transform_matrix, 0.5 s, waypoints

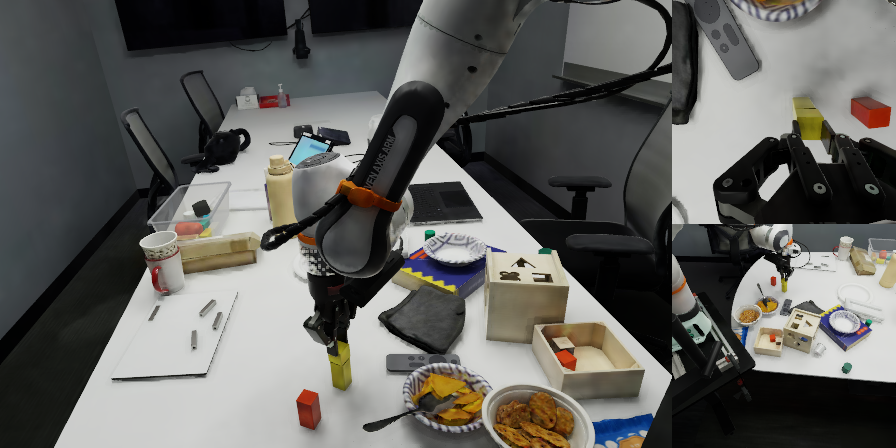R 577 121 95, 0 -1 -100, -19 98 0, 29. Camera 86 540 625, 68 -61 -42, -70 -71 -8
matrix: -0.981 -0.193 -0.004 0.577 -0.193 0.981 -0.005 0.121 0.005 -0.004 -1.000 0.095; gripper: 0.029

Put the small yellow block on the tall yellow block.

matrix: -0.981 -0.193 -0.007 0.576 -0.193 0.981 -0.006 0.121 0.008 -0.005 -1.000 0.093; gripper: 0.050
